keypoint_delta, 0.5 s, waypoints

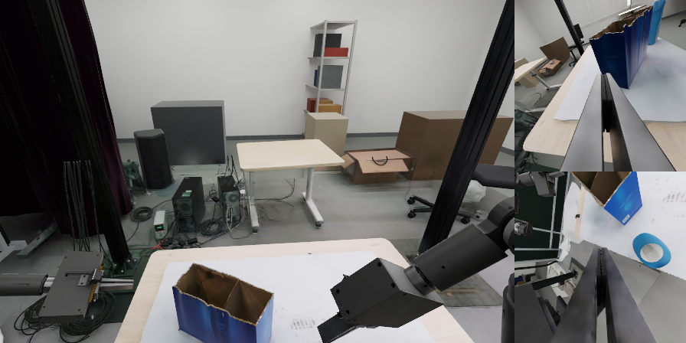R 114 401 252, -64 77 6, 74 59 33, 0. L -343 541 464, 92 30 26, 17 29 -94, 0. Base. Head 0 24. Camera 685, 0 42 91, 100 0 0

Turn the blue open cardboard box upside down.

R500500500 L500500500500500500500500500 B513502499
